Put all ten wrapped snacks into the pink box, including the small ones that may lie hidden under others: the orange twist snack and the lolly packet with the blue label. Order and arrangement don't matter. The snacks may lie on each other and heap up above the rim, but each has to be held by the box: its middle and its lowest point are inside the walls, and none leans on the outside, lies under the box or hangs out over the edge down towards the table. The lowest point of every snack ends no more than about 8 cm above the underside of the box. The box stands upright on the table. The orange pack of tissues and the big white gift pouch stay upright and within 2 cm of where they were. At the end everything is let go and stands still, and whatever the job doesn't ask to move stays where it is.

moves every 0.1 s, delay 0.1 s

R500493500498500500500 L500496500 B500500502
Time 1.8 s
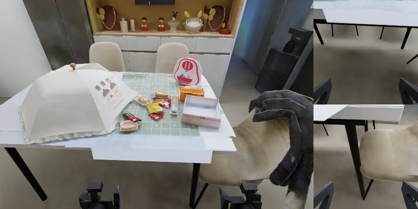C536 R574659329497538592600500503089e572647170 L449655329497535594600501503089e458647170 E500536

R501485500495500499500 L499491501
R501480501495500499500 L499487502
R501476503497500499500 L500487502
R501479503496500500500 L500487502
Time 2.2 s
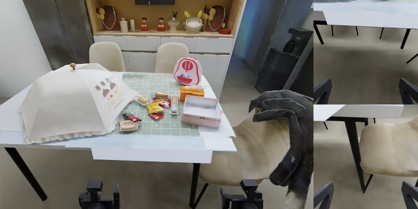C536 R574656328497546589600500503089e572648172 L450653328498536593600501502089e458647170 E500536

R501480502495500500500 L499487502
R501478503495500499500 L499486502
R501477503496500499500e511505517 L499486503e494501503
R501478502496500499500e511505517 L499486502e494501503
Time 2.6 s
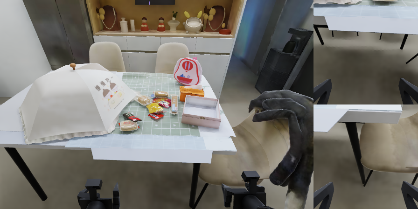C536 R574650328497553585600501503089e573650177 L450650328497536593600501503089e458647170 E500536

R502479502496499499500 L499486502
R501479502496499499500 L499486502
R502478501494498498500e624481532 L499487503
R504476500492499497500e629474542 L499487503
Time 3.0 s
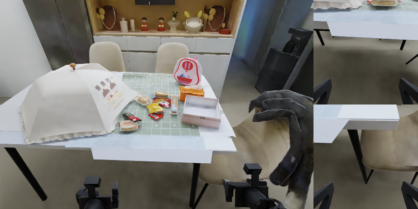C536 R574645329497557582600503502089e583651183 L450646328497536593600501502089e457648171 E500536

R503473500490498497500e631467552 L499486502
R503472499488498497500e625463559 L499486502
R505471498487499496500e617459564 L499486502
R505469498486499496500e608457567 L498487502
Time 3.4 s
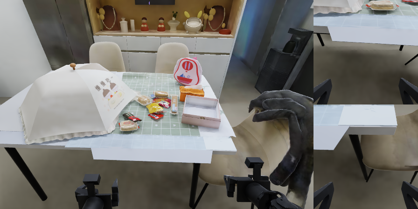C536 R574640330496560580600505501089e604647191 L450642328498536593600501502089e457648172 E500536

R506468498485498495500e583455557 L498486502
R507467498485498495500e566449546 L498486503
R508467499489497496500e550446535 L499484502
R507475500491499495500e527454519 L499488501
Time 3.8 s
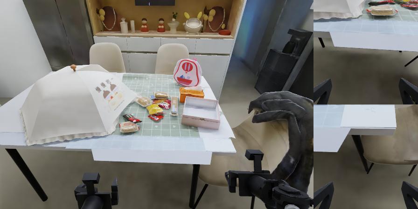C535 R572631332494569572600505503089e622637205 L448637329497535594600501503089e456643173 E500536

R505478502494500496500 L499487501
R502480502496499499500 L498487501
R499485499495501498500 L499487501
R502483501497500498500 L500486501
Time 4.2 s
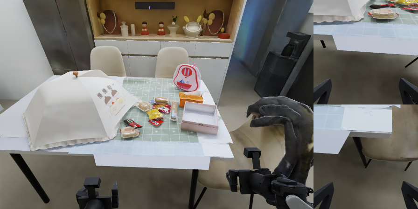C536 R574638329496574567600503503089e627637205 L447648328498535594600500502089e454647169 E500536

R501486500496501498500 L500491500
R501483500494501499500 L499488501
R502480501496499500500 L499486501
R501482501496501498500 L499487501
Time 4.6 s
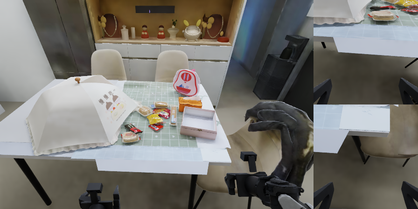C536 R577644329496578563600503503089e630636206 L449655327497535594600501503089e457645168 E500536

R502482502497500498500 L499487501
R501486500496501498500 L500490501
R502482501495501498500 L501487501
R503479502496499499500 L501485501
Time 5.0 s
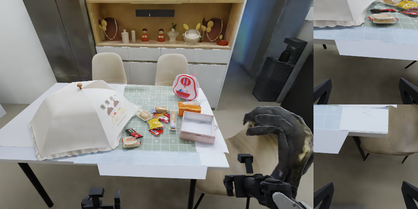C536 R579658329498580559600502501089e631643206 L451671328498535594600501502089e458652168 E500536

R501482501495500499500 L500487501
R504480503495501498500 L500487501
R504480503496499499500 L500486501
R501482502496501498500 L500486502
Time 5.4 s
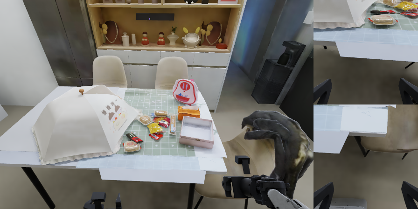C536 R579657332496584554600503503089e633636210 L451672327496535594600501504089e460646167 E500536

R504481503497500498500 L500486502
R502485501496501498500 L500489502
R501482501495500498500 L500486502e496469504
R504479504496500499500 L500483503e496469505
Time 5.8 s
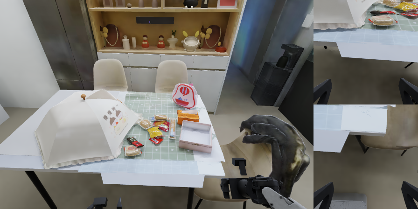C536 R577666330497587550600502502089e630638210 L448683325497535593600501503089e456648166 E500536

R503482503496501498500 L500485503
R505481503495501497500 L499485504
R503480503495499499500 L499485503
R502482502496500498500 L498485503
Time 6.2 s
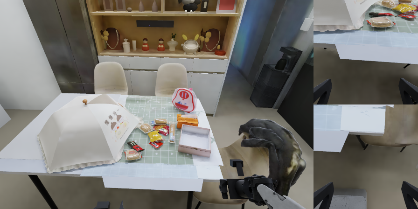C535 R577669334496589545600503502089e631634216 L449687328497536593600501502089e456645171 E500536

R507479505496501497500e523449518 L499485503
R505479504494501498500e553416541 L500484503
R508477506493500498500e583377577 L500482503
R523472514494502496500e578377583 L500481504
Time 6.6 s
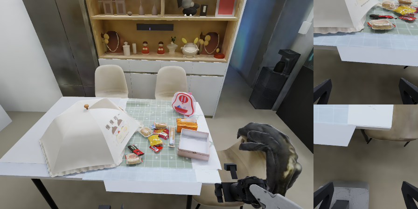C536 R575676334494592539600505505089e639631224 L449695327496536593600501504089e459648171 E500536

R526474513492503496500e571380583 L500484503
R529478508488504496500e564379580 L500485503
R534474508487505496500e558377578 L499486503
R539470509485506495500e554374576 L499486502
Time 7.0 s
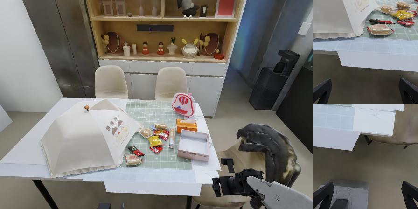C536 R567678337493592538600505508089e643624236 L445697329497535594600501503089e453653172 E500536

R544465511485507495500e550371574 L500487502
R551462512483508494500e547368572 L500487501
R553459512482509494500e543367569 L499487501
R556456513481510494500e539365567 L499486502
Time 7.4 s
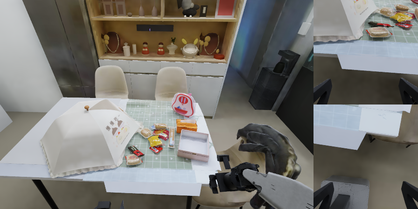C536 R564676339491594534599505511089e647616246 L445694329497535594600501502089e453652172 E500536

R557458512482510494500e536372559 L500490502
R558461511484511494500e533379552 L499494502
R560458513482511494500e530381549 L499493501
R560460512484512494500e527389542 L499493501
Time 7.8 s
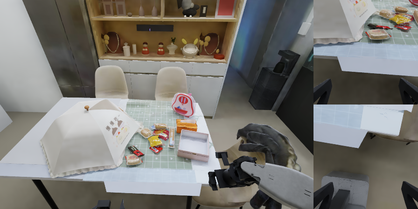C536 R564673340491595529599505512089e649607254 L446692329498535594600500502089e453652171 E500536

R560457513483512494500e524389541 L499490501
R558459512485512495500e522398535 L499492502
R557456514484511495500e518399532 L499490502
R556452516483511495500e514404526 L498489502
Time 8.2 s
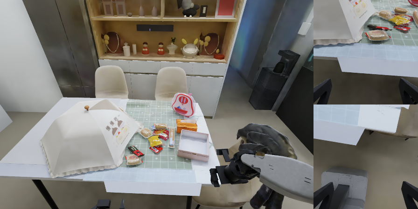C536 R566671341493597523599504511089e651597260 L446690329498535594600500502089e453651171 E500536

R554451518485509496500e511411522 L498485502
R549459518486510496500e506421521 L499487502
R543465518486509496500e502436517 L499484503
R536472517489505498500e499450513 L499483503
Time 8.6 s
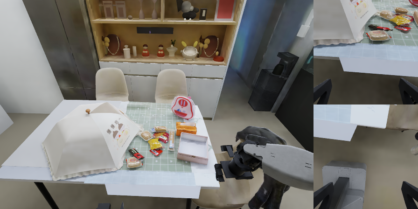C536 R578664341496599514600503508089e658583264 L450691325496536593600501504089e460646169 E500536

R525479514491505497500e495463511 L499485503
R513481511496502498500 L499486503
R498486501496500499500 L500488503
R499489497494500500500 L501485504
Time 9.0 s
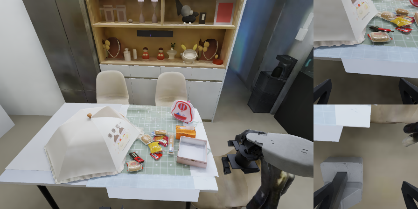C536 R588667346499600506600501501089e657581265 L450700324497536593600501503089e458648170 E500536

R502493495495501499500 L501487504
R503495495497501499500 L500488504
R502497495e503497496 L500491504e498498501
R502498497e504502495 L501493503e498504499
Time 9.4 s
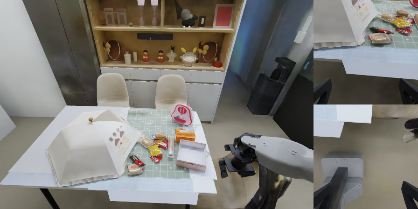C536 R585673348499600501600501500089e651584268 L447706328498536593600501502089e454648175 E500536

R502500496e504504495 L501495503e500506499
R502501495e504504495 L499495503e500506499
R502500497e504504495 L500496503e500506499
R502499498e504504496 L500497502e499506498
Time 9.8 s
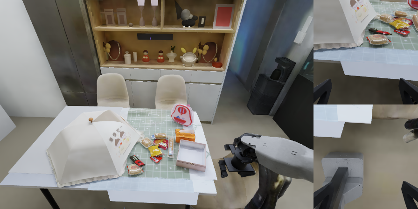C536 R585673348499600501600501500089e651584268 L448705328498535594600501502089e454648175 E500536

Re503504497 Le500506498
Re503504497 Le500506497
Re503504497 Le500506497
B505499503
B510498507
B515497510
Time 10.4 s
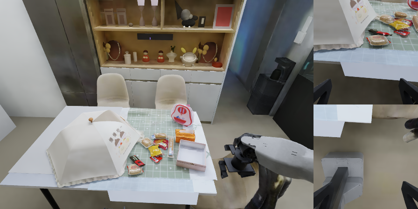C536 R585673348499600501600501500089e651584269 L448705329498535594600500502089e454648176 E500536

B518496512
R499498501 B519495513
B519495513
R500498501 B519495513
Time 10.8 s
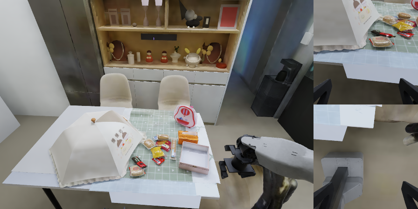C536 R589676346499600501600501501089e656587267 L452708326497535594600500503089e461651173 E500536

R500498500 B519495512
B519495512
B519495512
B519495513
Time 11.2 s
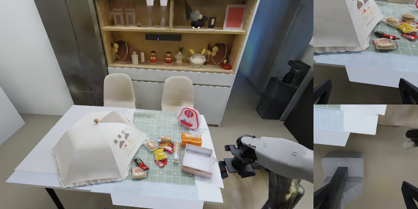C535 R586673346499600501600501501089e652584267 L449705327497535594600500503089e456648173 E500536

R500498501 B519495513
B519495512
R500498500 B519495512
B519496512
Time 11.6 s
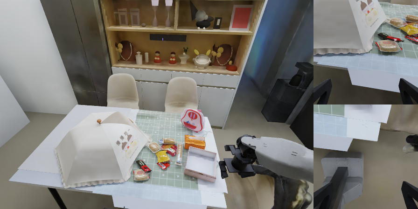C535 R586674346499600501600501499089e652585267 L449706328498535594600500502089e455649175 E500536

B519496513
B519495513
B519495513
B519495512
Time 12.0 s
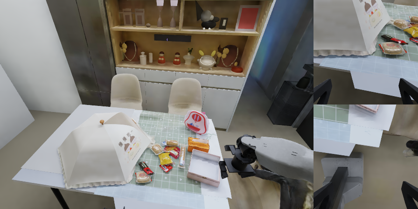C536 R584675345499600501600501501089e651586267 L447706325497535594600500503089e455650171 E500536

B519495512
B519495512
B519495512
B519495513
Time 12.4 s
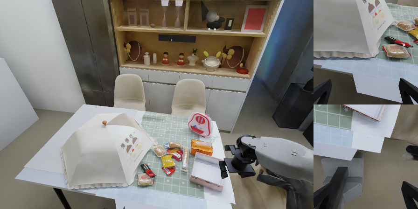C536 R587676349499600501600501502089e654587270 L450707328496535594600500504089e459651175 E500536

B519495513
B519495513
B519495512
B519495512
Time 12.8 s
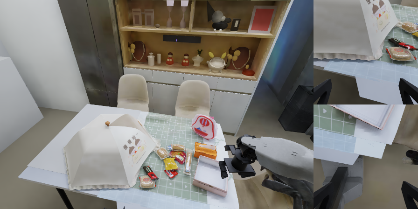C536 R587677347499600501600501500089e653588268 L450709328497535594600500503089e457652174 E500536

B519495512
B519495512
B519495513
B519495513
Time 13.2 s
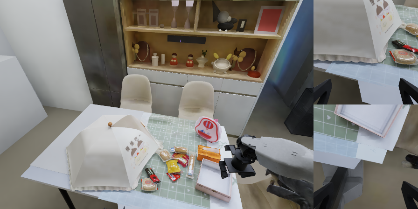C536 R587675348499600501600501501089e653586269 L450706328497535594600500503089e457650175 E500536

B519495513
B519495513
B519495512
B519495512
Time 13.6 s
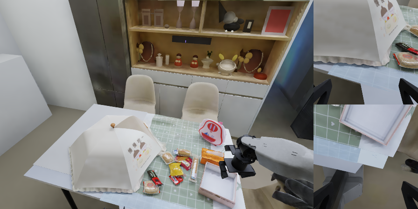C535 R587673350499600501600501501089e653584271 L450705330497535594600500503089e458648177 E500536

B519495512
B519495512
B519495513
B519495513
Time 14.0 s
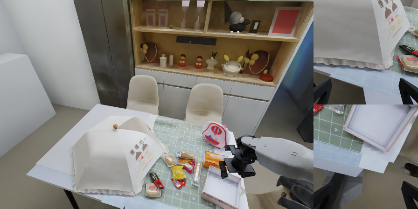C536 R589675346499600501600501501089e655586267 L452706327497535594600500503089e459650174 E500536

B519495513
B519495512
B519495512
B519496512
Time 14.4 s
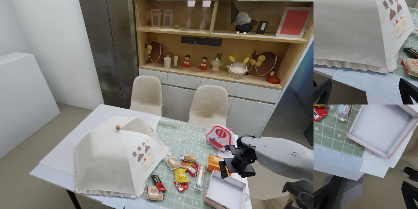C536 R582674347499600501600501500089e648585268 L445705328497535594600500502089e452649174 E500536

B519496512
B519496513
B519496513
B519496513
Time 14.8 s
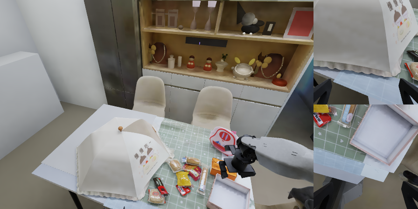C536 R584675347499600501600501501089e651586269 L447706327497535594600500503089e455650174 E500536

B520497512
B520497512
B520497512
B520497512
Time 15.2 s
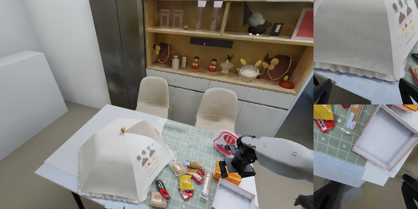C536 R584675350499600501600501501089e651586271 L447707329497535594600500503089e456650176 E500536

B519496513
B519496513
B519496513
B519497512
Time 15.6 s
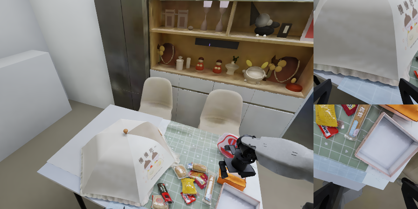C535 R583672349499600501600501501089e650583271 L446704329497535594600500503089e455647176 E500536

B519497512
B520497512
B520497513
B520496513
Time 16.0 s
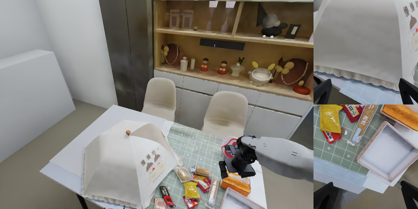C536 R586674349499600501600501501089e652585270 L449706329497535594600500503089e457649176 E500536

B520496513
B519496513
B519497512
B519497512
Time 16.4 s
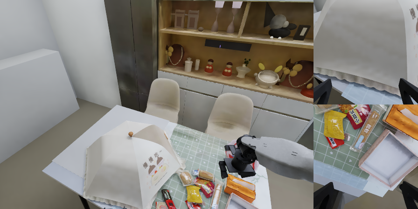C536 R586672346499600501600501501089e652583267 L449704327497535594600500503089e456647174 E500536

B519497512
B519497513
B520496513
B520496513
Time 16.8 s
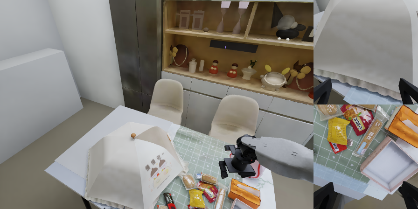C536 R588679347499600501600501503089e656590270 L451710324495535594600500505089e463654171 E500536

B520496512
B520496512
B519497512
B519497512
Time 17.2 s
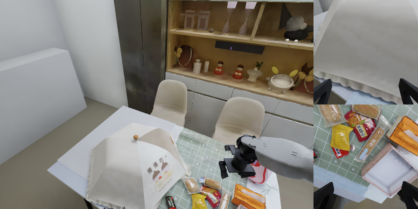C536 R586678344499600501600501501089e653589265 L449709324497535594600500503089e457653171 E500536

B519497513
B519496513
B519496512
B520496512
